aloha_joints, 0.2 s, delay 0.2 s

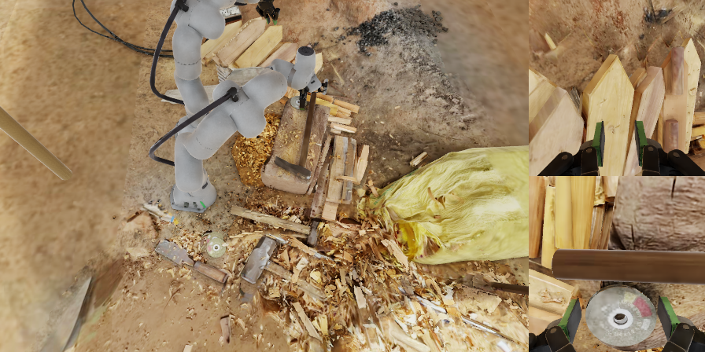R joints 4 33 41 -99 -28 126 68, 531 226 153, 7 1 -100, -21 -98 -2, 88. L joints 20 6 34 -114 -20 131 10, 405 675 282, 29 7 -95, 81 -55 21, 37. Camera 260 -875 1524, 3 45 -89, 100 -7 0
[0.355, 0.112, 0.594, -1.994, -0.354, 2.280, 0.171, 0.42, 0.064, 0.579, 0.710, -1.736, -0.492, 2.195, 1.192, 1.00]

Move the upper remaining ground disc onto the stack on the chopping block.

[0.355, 0.112, 0.594, -1.994, -0.354, 2.280, 0.171, 0.42, -0.053, 0.383, 0.776, -1.810, -0.328, 2.115, 1.134, 1.00]
